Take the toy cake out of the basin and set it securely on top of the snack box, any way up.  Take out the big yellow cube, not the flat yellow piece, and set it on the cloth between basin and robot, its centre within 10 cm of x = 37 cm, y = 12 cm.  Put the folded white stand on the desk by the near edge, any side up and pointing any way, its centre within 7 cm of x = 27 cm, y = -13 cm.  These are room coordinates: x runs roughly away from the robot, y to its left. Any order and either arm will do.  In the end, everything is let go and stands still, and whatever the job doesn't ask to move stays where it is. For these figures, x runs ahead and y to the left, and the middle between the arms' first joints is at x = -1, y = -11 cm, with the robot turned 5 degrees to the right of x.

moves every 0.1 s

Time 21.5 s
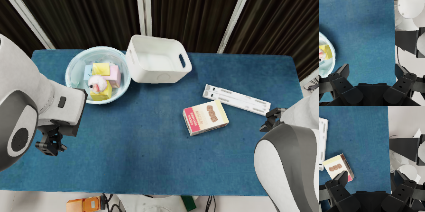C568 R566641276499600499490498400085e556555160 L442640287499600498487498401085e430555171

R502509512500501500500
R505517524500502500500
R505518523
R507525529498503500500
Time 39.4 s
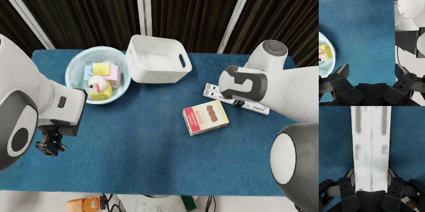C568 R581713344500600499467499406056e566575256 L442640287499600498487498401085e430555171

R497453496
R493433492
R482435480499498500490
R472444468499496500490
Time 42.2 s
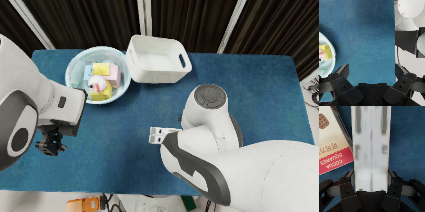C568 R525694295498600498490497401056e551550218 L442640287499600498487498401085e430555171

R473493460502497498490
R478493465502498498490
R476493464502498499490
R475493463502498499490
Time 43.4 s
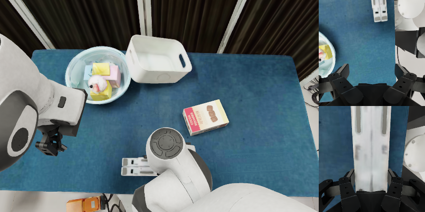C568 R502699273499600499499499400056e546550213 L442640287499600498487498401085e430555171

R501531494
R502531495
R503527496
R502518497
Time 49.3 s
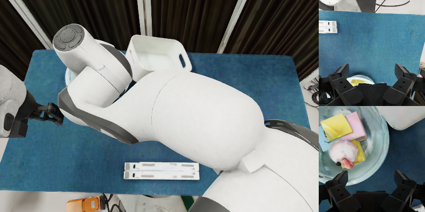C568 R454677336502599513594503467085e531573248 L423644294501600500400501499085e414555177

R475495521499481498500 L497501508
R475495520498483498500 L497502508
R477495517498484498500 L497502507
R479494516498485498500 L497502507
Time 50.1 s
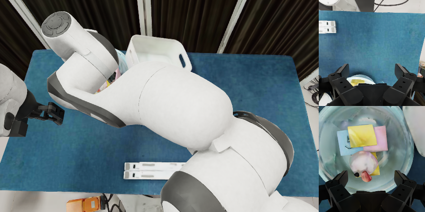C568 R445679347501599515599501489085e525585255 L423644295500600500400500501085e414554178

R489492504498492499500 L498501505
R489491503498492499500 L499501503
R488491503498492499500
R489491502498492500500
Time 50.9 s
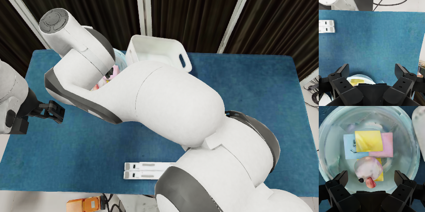C568 R442679351500599516600500495085e523589257 L423644296500600499400500501085e415554179

R495490494497496500500
R495490494498496500500
R495490494498496500500
R495490494498496500500
R496490494498496500500
R496490494498496500500
R496490494498496500500
R496490494498496500500
R496490494498496500500
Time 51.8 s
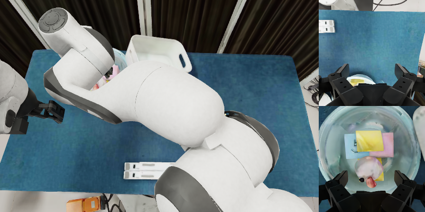C568 R442679351500599515600500497085e523590257 L423644296500600499400500501085e414554179

R497491495498497500500
R499492497
R501495498
R502497499
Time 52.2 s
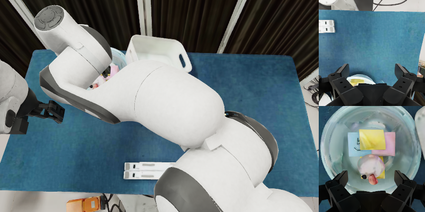C568 R441677350500599515600500499085e523589257 L423644296500600499400500501085e414554179

R502498499
R502499499
R502499498
R502499498
R502499498
R502499498
R502499498
R502499498
R501499499
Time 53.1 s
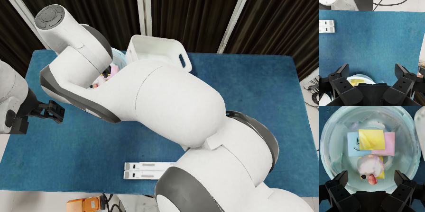C568 R441677350500599514600500499085e523589257 L423644296500600500400500501085e414554179

R501499498
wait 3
R499513496
R499525494
R498526494
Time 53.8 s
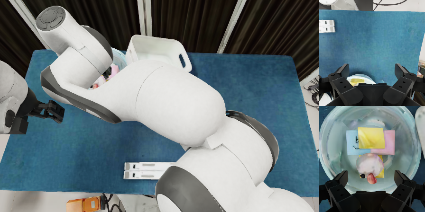C568 R441679349501599513600499499085e523590257 L423644296500600500400500501085e414554179

R497531497
R497531502
R497529505
R498526506
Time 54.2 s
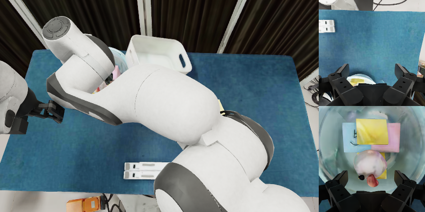C568 R441687347500599511600500500085e523593259 L423644296500600500400500501085e414554179

R498521507
R498517507503501500500
R498514507503501500500
R497513508503501500500
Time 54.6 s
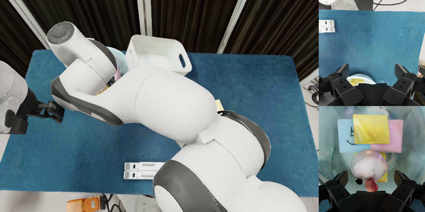C568 R441691347500599510600500500085e522595260 L423644296500600500400500501085e414554179

R496513508504501500500
R496514509504501500500
R496513509504501501500
R495510509504501501500
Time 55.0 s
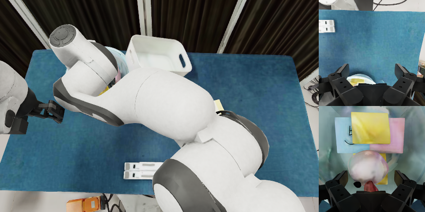C568 R442694348500599510600500500085e522596260 L423644296500600500400500501085e414554179

R495507509504501501500
R496505508504501500500
R496504508504501500500
R496504508503501500500
R496504508503502500500
R496504508503501500500
R496504508503501500500
R496504508503501500500
R496504508503501500500
R496504508503501500500
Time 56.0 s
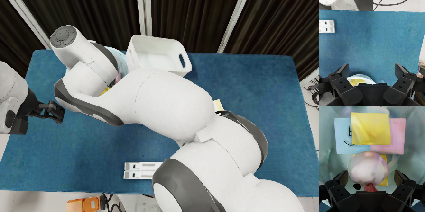C568 R442695348500599511600500500085e522596260 L423644296500600500400500501085e414554179

R496504507503501500500
R496503505503501500500
R497502503
R498501502
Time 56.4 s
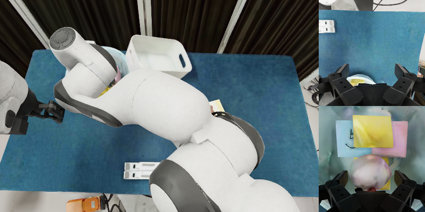C568 R441696349501599513600499500085e521597260 L423644296500600500400500501085e414554179

hold
hold
hold
R500500501501502501460
R500500501500501501460
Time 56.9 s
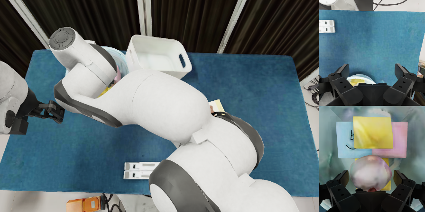C568 R440695350500599513600500500075e521597260 L423644296500600500400500501085e414554179

R500500500500501500460
R500500499500501500460
R500500499500501500460
R500500499500500500460
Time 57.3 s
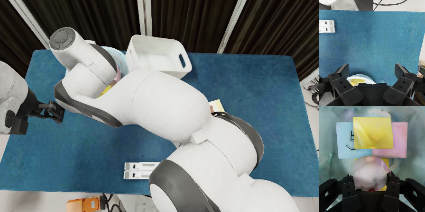C568 R440695350500599514600500499047e521597260 L423644296500600500400500501085e414554179

R500500499500500500460
R500500499500500500460
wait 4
R501487500
R501474500
R505452498
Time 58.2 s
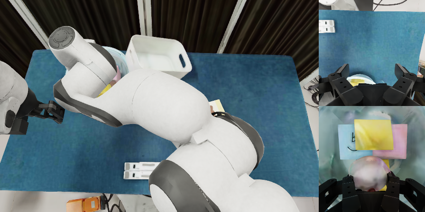C568 R440693351500599515600500499047e521596260 L423644296500600500400500501085e414554179

R510434494
R524438485
R536450477497500499490
R548467470495499500490
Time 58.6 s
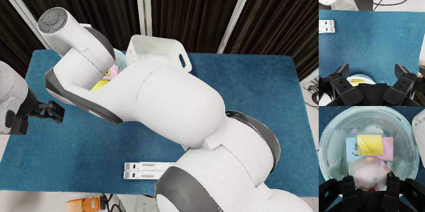C568 R443677352501598518600500498047e524588257 L423644296500600500400500501085e414554179

R544484468494499500490
R546492466494499500490
R546494464495498501490
R548494462495498502490
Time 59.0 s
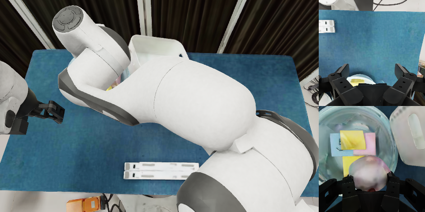C568 R455674348502599517600498498047e531578253 L423644296500600500400500501085e414554179

R542493465496498502490
R545492465496499502490
R547492464496499502490
R550493463496499502490
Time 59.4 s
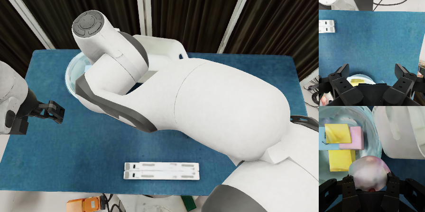C568 R466673343502599516600499498047e537570248 L423644296500600500400500501085e414554179

R544494466497499501490
R546495467497499501490
R547496467497499501490
R550497466497499502490
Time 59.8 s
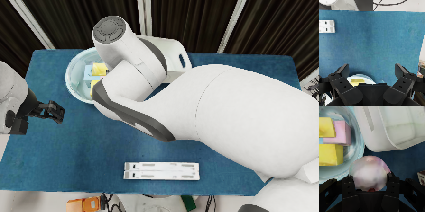C568 R478673339502599516600498498047e543564242 L423644296500600500400500501085e414554179

R544497470497499502490
R546498470497499502490
R547498470497499502490
R550500469498499502490
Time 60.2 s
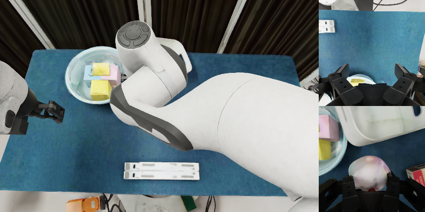C568 R490673335501599515600499499047e547559237 L423644296500600500400500501085e414554179

R543499472
R545500472
R546501472
R550502472
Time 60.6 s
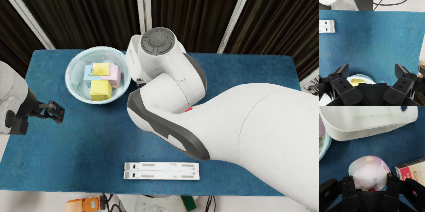C568 R501674332501599515600499499047e550556232 L423644296500600500400500501085e414554179

R544502474
R546503475
R548503475
R552504475
